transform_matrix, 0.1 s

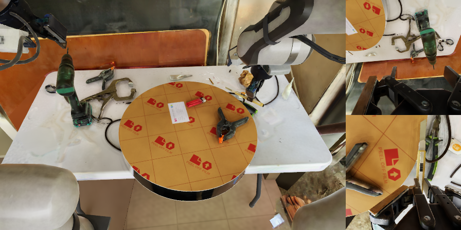R 512 -234 114, 1 3 -100, 85 -52 -1, 14. L 354 361 396, 50 0 -87, -2 100 -1, 88. Camera -116 -4 694, 66 7 -75, 10 -100 -1
right matrix: 0.524 0.852 0.006 0.512 0.851 -0.524 0.030 -0.234 0.028 -0.011 -1.000 0.114; gripper: 0.014
left matrix: -0.867 -0.017 0.498 0.354 -0.020 1.000 0.000 0.361 -0.498 -0.010 -0.867 0.396; gripper: 0.088

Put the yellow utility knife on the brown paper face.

right matrix: 0.516 0.857 -0.007 0.518 0.857 -0.516 -0.007 -0.204 -0.009 -0.003 -1.000 0.130; gripper: 0.000
